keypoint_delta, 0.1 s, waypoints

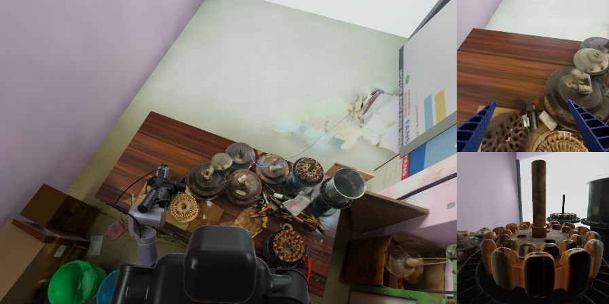R 262 1104 87, 0 -14 99, 100 0 0, 89. L -240 1057 389, 14 59 80, 98 1 -18, 103. Camera 1267, 2 90 44, 100 -2 0

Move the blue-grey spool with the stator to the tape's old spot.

R499504497503502500491502502
